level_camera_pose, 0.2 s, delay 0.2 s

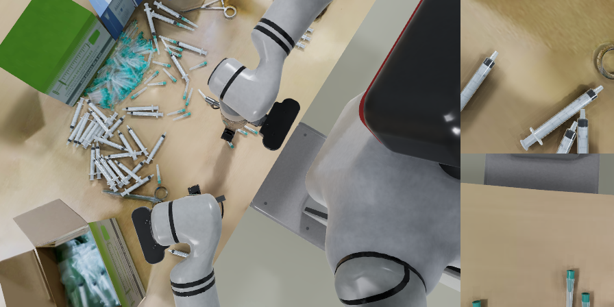R 13 746 127, 0 100 0, -46 0 -89, 4. L -63 745 -55, 0 100 0, -33 0 94, 8. Camera 754, 1 100 9, 100 -1 0
R503686282500600500454500411004 L484686236500600500467500594008

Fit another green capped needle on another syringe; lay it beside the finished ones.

R495678283495600493454492411000 L487678245501600508487492599000
